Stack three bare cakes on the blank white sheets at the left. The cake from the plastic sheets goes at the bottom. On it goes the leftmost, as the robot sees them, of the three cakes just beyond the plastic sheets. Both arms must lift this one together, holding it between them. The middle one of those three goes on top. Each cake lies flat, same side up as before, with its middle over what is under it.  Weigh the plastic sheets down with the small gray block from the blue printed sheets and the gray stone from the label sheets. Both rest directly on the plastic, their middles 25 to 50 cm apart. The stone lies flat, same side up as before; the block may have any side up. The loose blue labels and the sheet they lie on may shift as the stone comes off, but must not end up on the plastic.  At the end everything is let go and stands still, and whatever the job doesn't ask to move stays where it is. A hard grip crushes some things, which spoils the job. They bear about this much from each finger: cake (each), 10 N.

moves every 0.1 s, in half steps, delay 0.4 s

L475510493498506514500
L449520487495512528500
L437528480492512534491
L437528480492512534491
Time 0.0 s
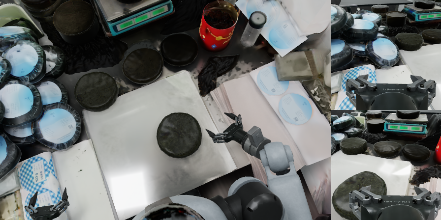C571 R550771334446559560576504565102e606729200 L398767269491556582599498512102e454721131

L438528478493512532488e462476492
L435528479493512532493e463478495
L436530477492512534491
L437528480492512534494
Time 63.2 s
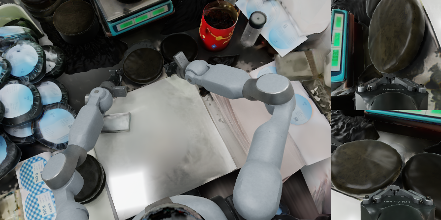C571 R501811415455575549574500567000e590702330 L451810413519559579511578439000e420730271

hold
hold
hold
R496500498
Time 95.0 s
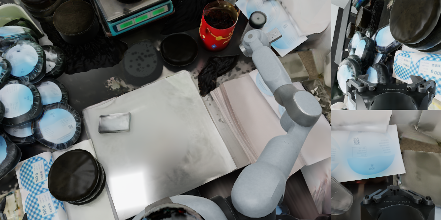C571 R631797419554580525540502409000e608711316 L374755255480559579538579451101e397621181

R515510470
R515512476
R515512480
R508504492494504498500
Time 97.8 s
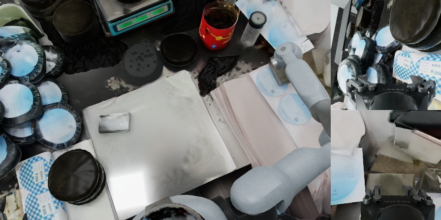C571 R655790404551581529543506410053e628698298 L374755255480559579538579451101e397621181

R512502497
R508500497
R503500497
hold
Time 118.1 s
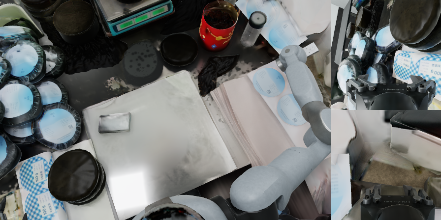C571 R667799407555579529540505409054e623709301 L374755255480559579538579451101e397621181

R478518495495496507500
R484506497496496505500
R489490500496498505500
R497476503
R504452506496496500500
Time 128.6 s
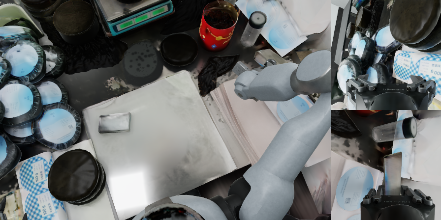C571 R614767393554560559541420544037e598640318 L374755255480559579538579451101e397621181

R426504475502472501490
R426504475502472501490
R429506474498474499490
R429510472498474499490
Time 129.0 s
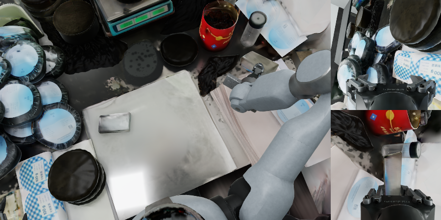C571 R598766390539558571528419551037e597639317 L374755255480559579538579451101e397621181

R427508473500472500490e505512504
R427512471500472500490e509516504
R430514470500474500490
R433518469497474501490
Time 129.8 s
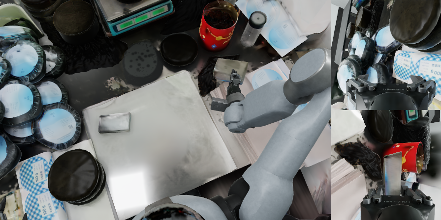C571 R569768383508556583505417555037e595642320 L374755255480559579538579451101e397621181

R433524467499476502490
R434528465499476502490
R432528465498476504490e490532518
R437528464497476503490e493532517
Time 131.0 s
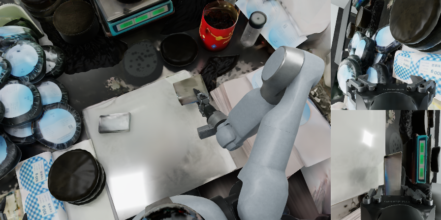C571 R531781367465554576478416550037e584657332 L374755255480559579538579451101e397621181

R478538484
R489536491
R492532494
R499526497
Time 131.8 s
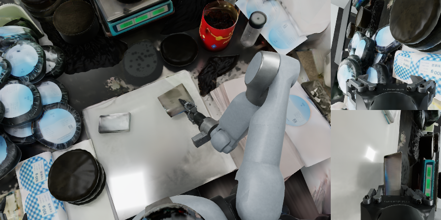C571 R518793361451554569470416545037e577669336 L374755255480559579538579451101e397621181

R508530482
R509534480494502498514
R512538477493502497507
R514538478493502497521
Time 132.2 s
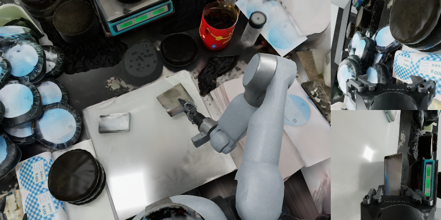C571 R518795362450551570471414543037e576673337 L374755255480559579538579451101e397621181

R511526485494502498514
R508522486494502498510
R508522486494502499517
R509522484496502500515e512518497
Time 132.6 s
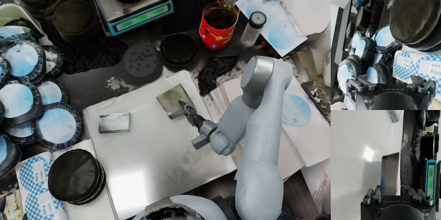C571 R518799361450552570471414543046e576677337 L374755255480559579538579451101e397621181

R511522485496502498510
R513520486494504498500
R511514489494502498500
R509512489
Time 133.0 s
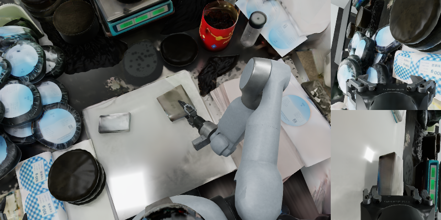C571 R518802360450552569471414543067e575680337 L374755255480559579538579451101e397621181

R511512489
R511512489494504498500
R509512489494504498500
R507508490
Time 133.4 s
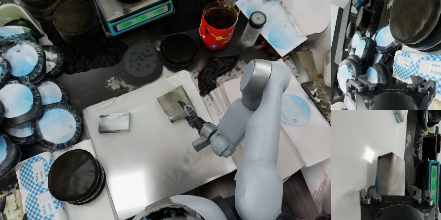C571 R519803359449552569471414543073e576681337 L374755255480559579538579451101e397621181

R505504493
R503502497
hold
hold
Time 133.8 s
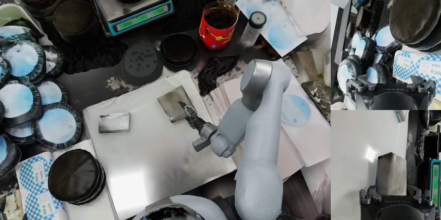C571 R519804359451553569471415545074e577681337 L374755255480559579538579451101e397621181

hold
R509500489
R516498478
R521500470
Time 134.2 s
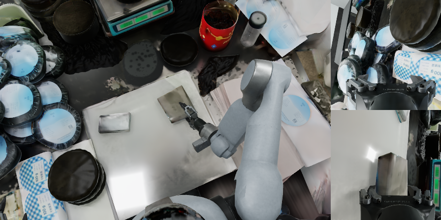C571 R520804358451554569471416546074e577682337 L374755255480559579538579451101e397621181

R520500469
R520498469e533510490
R520494469e538508488
R521482472
R521476470
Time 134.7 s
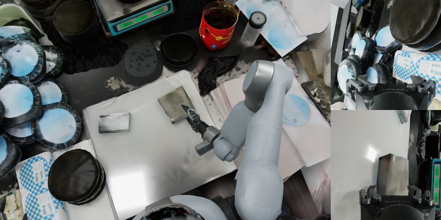C571 R523804354451554569471416546074e580682336 L374755255480559579538579451101e397621181

R520458474
R517444475e550454480
R514432478500500500514e557440472
R517426481498502499514
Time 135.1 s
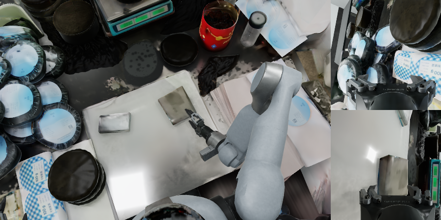C571 R526801349451553569471415545074e585682335 L374755255480559579538579451101e397621181

R514422482498500499524
R512418481500500500517
R510452487498500499511e523450477
R502484494e519482486
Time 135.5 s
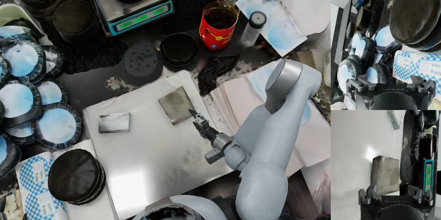C571 R530787344451553569471415545085e593670330 L374755255480559579538579451101e397621181

R504502500
R503504499
R502504496
R502504496
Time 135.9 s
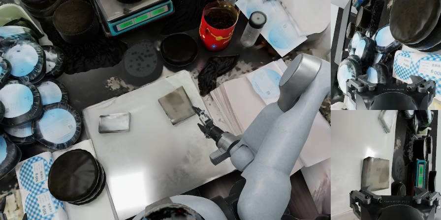C571 R531777342450553569471415545101e597659327 L374755255480559579538579451101e397621181

R501504498
hold
hold
hold
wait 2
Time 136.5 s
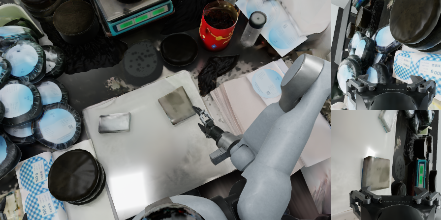C571 R531777342451554568471416545101e597659326 L374755255480559579538579451101e397621181

hold
hold
hold
hold
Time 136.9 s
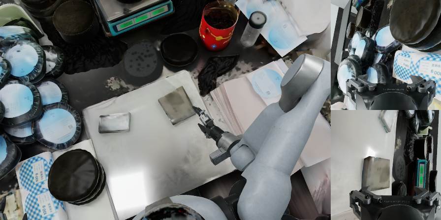C571 R531777342451554568471416545101e597659326 L374755255480559579538579451102e397621181

hold
hold
hold
hold
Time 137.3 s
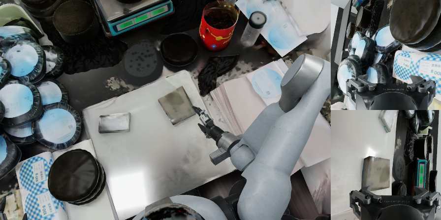C571 R531777342451554568471416545101e597659326 L374755255480559579538579451102e397621181

done
